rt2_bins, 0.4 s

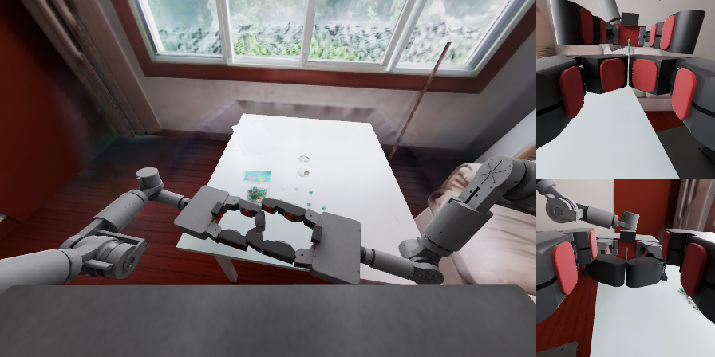R 410 27 164, 34 94 -1, 94 -34 1, 106. L 402 2 119, -34 -94 0, -94 34 -1, 1. Base. Camera 139 -1 665, 67 0 -75, 0 -100 0

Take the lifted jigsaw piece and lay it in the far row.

0 129 135 127 130 128 128 0 128 128 128 128 128 128 255 128 128 128
